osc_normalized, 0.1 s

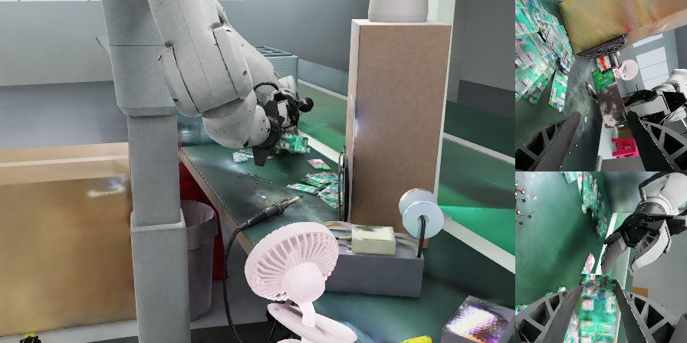R 279 77 112, 54 75 -38, 28 27 92, 38. L 321 134 111, -15 -96 -23, -36 -17 92, 53. Camera -35 -1157 450, 20 93 -31, 98 -21 0

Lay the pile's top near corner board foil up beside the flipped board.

[-0.026, -0.002, 0.021, 0.056, -0.054, 0.037, 0.33, -0.036, -0.026, 0.025, -0.047, 0.088, 0.052, -0.29]
